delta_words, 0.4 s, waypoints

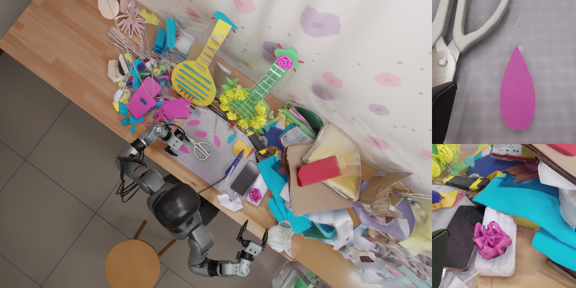R 164 1188 -248, 38 26 89, 91 6 -41, 82. L -165 1344 86, 53 72 -45, -64 -1 -77, 80. Camera 1373, 0 100 8, 100 0 0

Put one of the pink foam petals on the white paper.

R right 0 L left 5 up 1 away 1 tipaway 0 open 1
